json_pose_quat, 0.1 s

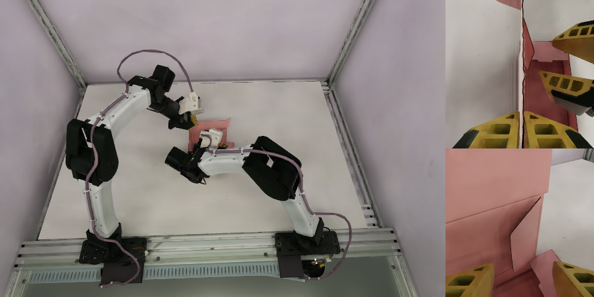R 340 -26 108, 86 -39 -34, -42 -91 -3, 43. L 381 49 167, 1 -65 -76, -100 -2 0, 1. Camera -179 -23 900, 53 -3 -85, -4 -100 1
{"right": {"position": [0.340, -0.026, 0.108], "rotation": [0.113, 0.796, -0.184, 0.565], "gripper": 0.043}, "left": {"position": [0.381, 0.049, 0.167], "rotation": [0.244, 0.669, -0.657, 0.246], "gripper": 0.001}}

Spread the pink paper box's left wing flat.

{"right": {"position": [0.353, -0.033, 0.106], "rotation": [0.118, 0.801, -0.178, 0.560], "gripper": 0.044}, "left": {"position": [0.381, 0.048, 0.167], "rotation": [0.244, 0.669, -0.657, 0.247], "gripper": 0.000}}
